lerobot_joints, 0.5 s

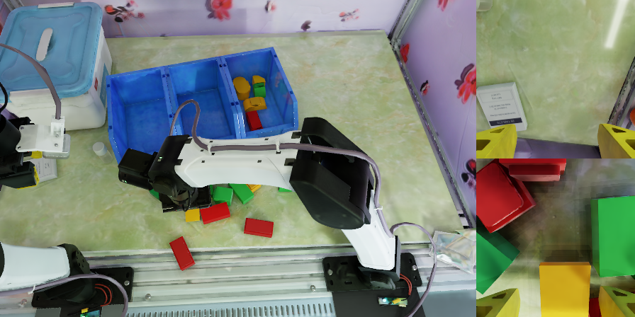R joints 71 121 94 -57 11 65, 170 85 38, 20 2 -98, 10 -99 0, 48. L joints 19 78 74 -86 0 99, 200 371 169, -1 0 -100, -99 -16 1, 51. Camera -106 -15 707, 50 -2 -87, -5 -100 0
{"right_j1.pos": 70.7, "right_j2.pos": 121.4, "right_j3.pos": 94.0, "right_j4.pos": -57.4, "right_j5.pos": 11.1, "right_j6.pos": 64.6, "right_grip.pos": 51, "left_j1.pos": 18.7, "left_j2.pos": 77.6, "left_j3.pos": 73.8, "left_j4.pos": -86.3, "left_j5.pos": 0.3, "left_j6.pos": 99.4, "left_grip.pos": 55}

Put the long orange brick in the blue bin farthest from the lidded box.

{"right_j1.pos": 71.3, "right_j2.pos": 121.8, "right_j3.pos": 92.6, "right_j4.pos": -56.9, "right_j5.pos": 11.6, "right_j6.pos": 65.2, "right_grip.pos": 51, "left_j1.pos": 18.7, "left_j2.pos": 77.6, "left_j3.pos": 73.8, "left_j4.pos": -86.3, "left_j5.pos": 0.3, "left_j6.pos": 99.4, "left_grip.pos": 55}
